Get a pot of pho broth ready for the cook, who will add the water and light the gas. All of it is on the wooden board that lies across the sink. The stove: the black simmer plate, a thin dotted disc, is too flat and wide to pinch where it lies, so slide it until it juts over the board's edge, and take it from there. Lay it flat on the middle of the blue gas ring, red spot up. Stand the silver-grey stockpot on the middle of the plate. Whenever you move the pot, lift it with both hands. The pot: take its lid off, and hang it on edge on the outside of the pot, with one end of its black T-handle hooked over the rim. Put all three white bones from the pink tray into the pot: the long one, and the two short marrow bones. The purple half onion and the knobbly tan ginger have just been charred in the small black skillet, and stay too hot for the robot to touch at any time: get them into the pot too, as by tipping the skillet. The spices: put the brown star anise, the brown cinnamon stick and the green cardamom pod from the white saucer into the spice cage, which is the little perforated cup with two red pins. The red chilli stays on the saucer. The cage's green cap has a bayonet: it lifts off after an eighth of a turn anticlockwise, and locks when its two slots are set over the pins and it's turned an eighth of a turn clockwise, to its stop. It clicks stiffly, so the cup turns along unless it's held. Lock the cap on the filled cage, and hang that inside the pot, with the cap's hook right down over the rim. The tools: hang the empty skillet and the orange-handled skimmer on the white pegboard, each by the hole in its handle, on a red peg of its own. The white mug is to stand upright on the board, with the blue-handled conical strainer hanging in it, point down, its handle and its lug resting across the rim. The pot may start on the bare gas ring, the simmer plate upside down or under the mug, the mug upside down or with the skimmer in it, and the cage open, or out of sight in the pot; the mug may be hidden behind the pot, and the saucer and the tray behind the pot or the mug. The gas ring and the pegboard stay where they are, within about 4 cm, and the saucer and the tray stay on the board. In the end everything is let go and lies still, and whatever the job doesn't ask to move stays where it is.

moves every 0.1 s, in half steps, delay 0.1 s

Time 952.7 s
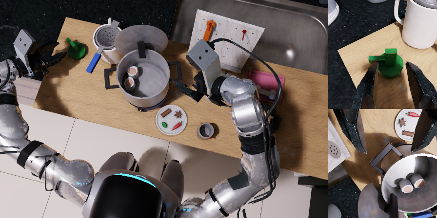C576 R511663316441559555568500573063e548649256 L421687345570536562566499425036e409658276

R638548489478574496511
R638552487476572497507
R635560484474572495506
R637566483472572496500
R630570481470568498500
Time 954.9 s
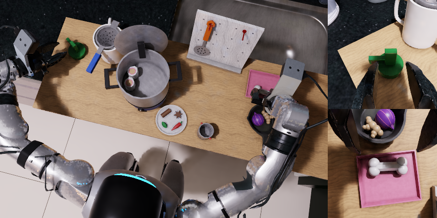C576 R572693310515586548596500471077e552655254 L421687345570536562566499425036e409658276

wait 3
R503516510
R503530518
R511536522
R516534518
R517530516
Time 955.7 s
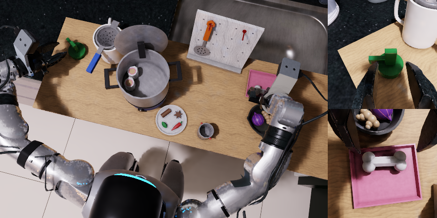C576 R571699313512587548596502471077e551657256 L421687345570536562566499425036e409658276

R515530516
R515518508
R511508503
R510500499498500494460
R510500497498500494460
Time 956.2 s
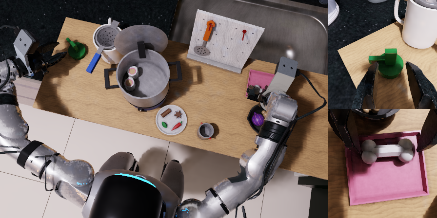C576 R572703316513587548596502471067e549659259 L421687345570536562566499425036e409658276

R510500497499500496460
R508500498499500496460
R510500497499502496460
R510500497
R508500498
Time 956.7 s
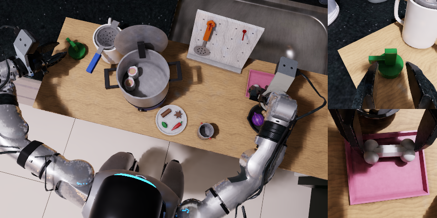C576 R572703316513587548596502471067e549659259 L421687345570536562566499425036e409658276

R506500498
R506500498
R506500498
R506500498
R506500498
R504500499
R504500499
R504500499
R506500498
R506500498
R506500498
R504500499
R504500499
R504500499
R504500499
R506500498
R506500498
R506500498
R506500498
R506500498
R506500498
R506500498
R506500498
R506474498
R506450498
R505436496499496496490
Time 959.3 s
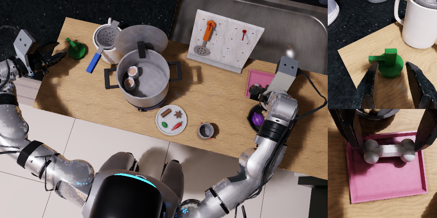C576 R572699317512586549596503472067e548657259 L421687345570536562566499425036e409658276

R508442491496496495490
R490448486494484493490
R466444489494470493490
R426436490498452494490
R400430493502440491490
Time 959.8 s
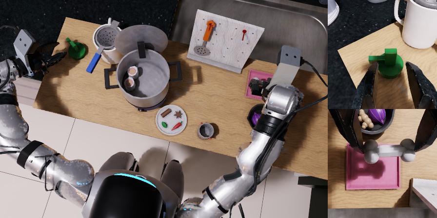C576 R566686317505586551599503485067e544649260 L421687345570536562566499425036e409658276

R379430493506434492490
R362432498510428493490
R360438499513430494490
R356438500515428496490
R353442503516428497490
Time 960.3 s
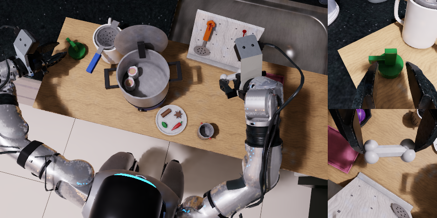C576 R539671316483583554594497535067e544641256 L421687345570536562566499425036e409658276

R349448504514426498490
R347460505508428498490
R351470503505430496490
R371490506496440493490
R385504506489448491490
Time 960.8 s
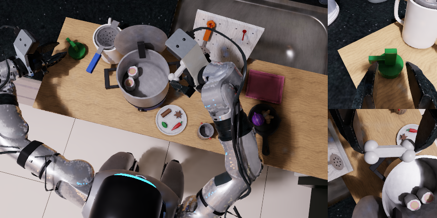C576 R500663316453581536555495583067e530637262 L421687345570536562566499425036e409658276

R413516510486464487490
R432526511485472484490
R464534512492486486490
R487540514497494488490
R506542513500502494490
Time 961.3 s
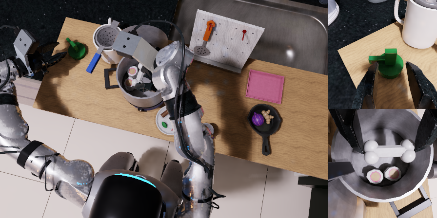C576 R482670316453587514533503594067e512640270 L421687345570536562566499425036e409658276

R501546510
R499528504
R501510504
R506498505
R506498505
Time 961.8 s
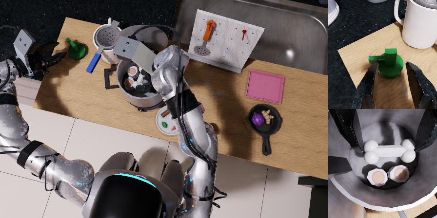C576 R482677317455588514533501594067e513642271 L421687345570536562566499425036e409658276

R506498505
R507498504
R507498504
R507498504
R507498504
R507496504
R507496504
R507496504
R508496506
R508496506
R508496506
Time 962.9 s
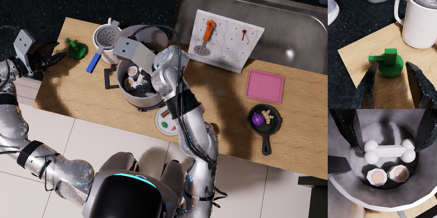C576 R482677317455588514533501594067e513642271 L421687345570536562566499425036e409658276

R506498505
R506498505
R506498505
R506498505
R506498505
R507498504
R507498504
R507498504
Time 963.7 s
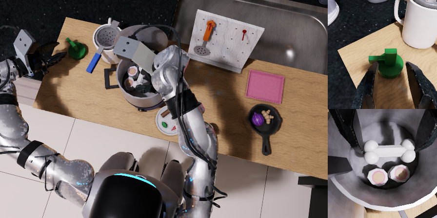C576 R481677317455588514533501594067e513642271 L421687345570536562566499425036e409658276

R507496504
R507496504
R507504508500506492490
R507512510497510484490
R508520512499508484490
R515520515505508488490
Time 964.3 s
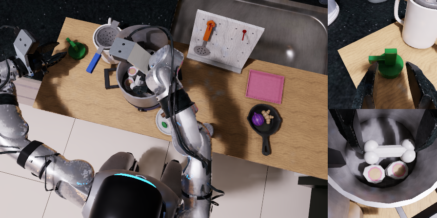C576 R480679317459590512534503594067e510644271 L421687345570536562566499425036e409658276

R516512512505506494490
R512506507503504497490
R507498504
R507498504
R508498506502504499514
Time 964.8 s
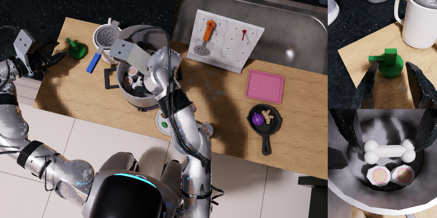C576 R481681318462591514535500594067e510644272 L421687345570536562566499425036e409658276

R508496506502504499506
R508496506
R510496505
R508498506
R507498504
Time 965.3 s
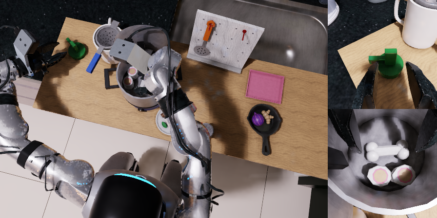C576 R481681318462591514535500594073e510644272 L421687345570536562566499425036e409658276

R507498504
R507498504
R510496505
R510496505
R510496505
R510496505
R510496505
R508496506
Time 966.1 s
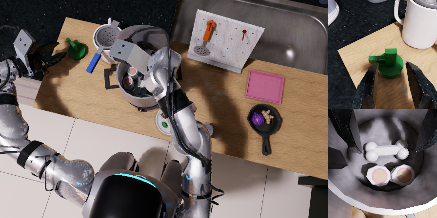C576 R481681318462591514535501594073e510644272 L421687345570536562566499425036e409658276

R508496506
R508496506
R508498506
R508498506
R508498506
R508498506
R508498506
R507498504
R508498506
R507498504
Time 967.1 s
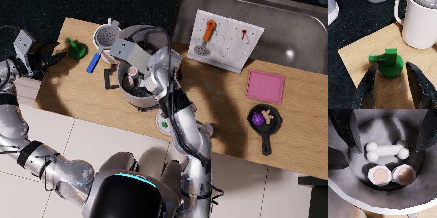C576 R481681318461591514535500594073e510644272 L421687345570536562566499425036e409658276

R510496505
R510498505
R510496505
R510496505
R510496505
R510496505
R510496505
R518476503
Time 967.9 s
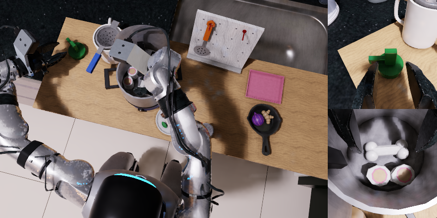C576 R481681318462591514535500594073e510643271 L421687345570536562566499425036e409658276

R527454499
R530434496505506503500
R531426493509508508500
R530428481511512516491
R526432468510512520491
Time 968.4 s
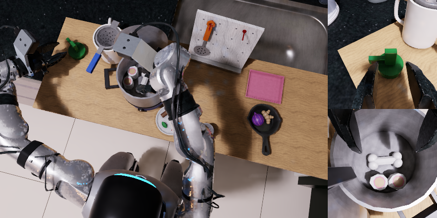C576 R484670316457589517537500593071e513640269 L421687345570536562566499425036e409658276

R530452452506514521489
R534470444503514518493
R548496436502516514490
R554518434501516510493
R560552435500514506490
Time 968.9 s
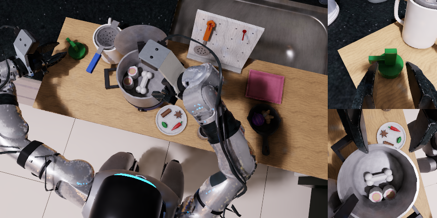C576 R495663306448581528549502587054e533636259 L421687345570536562566499425036e409658276

R561570439499510504493
R558592450503504503494e584558436
R552604462507500502500e568562432
R526614482509492504500
R512612497509488504500
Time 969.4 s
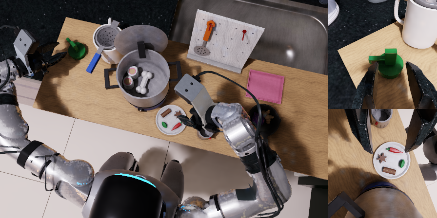C576 R511685294447579532557505582044e553649247 L421687345570536562566499425036e409658276

R498584513513490501500
R494562523512494499500
R493530519510496499500
R498510513506498500500
R502498508
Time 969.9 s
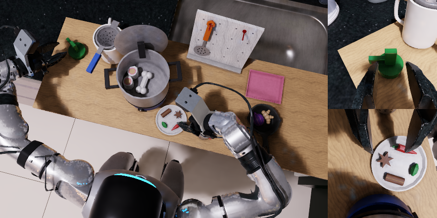C576 R509698296444577532552503585044e556656245 L421687345570536562566499425036e409658276

R504498505
R504498507
R504500507
R504500507
R504498505
R504498505
R504498505
R504498505
R504498505
R504498505
R504500505
R501498504
R501498502
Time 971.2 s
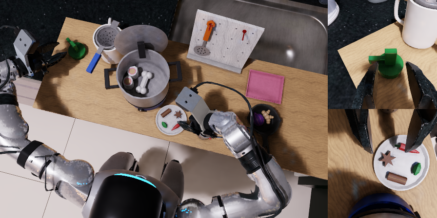C576 R510698297445576533552501585044e556657245 L421687345570536562566499425036e409658276

hold
R492512509502502499500
R483524513502504499500
R477530515
R476530511
R485518506
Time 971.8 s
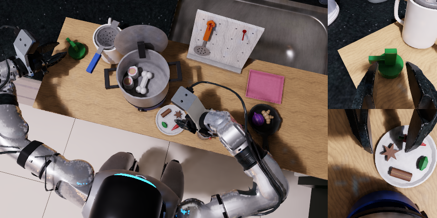C576 R507703299446577534553500585044e556658248 L421687345570536562566499425036e409658276

R492508502
R498502499499502502460
R498502499499500502460
R497502497497500503471
R496502495496500501475
